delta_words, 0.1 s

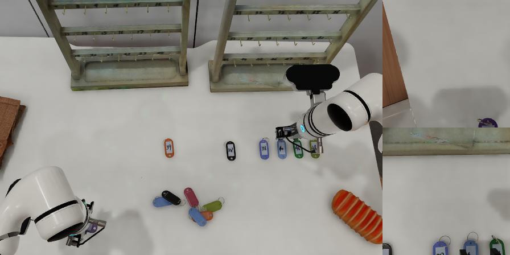R 263 794 289, -1 98 20, 100 0 5, 31. L -191 804 85, -11 99 2, 24 1 97, 21. Camera 866, 4 93 36, 100 -4 0

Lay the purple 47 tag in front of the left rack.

R right 0 close 1 L right 2 up 1 away 1 tipaway 0 close 5
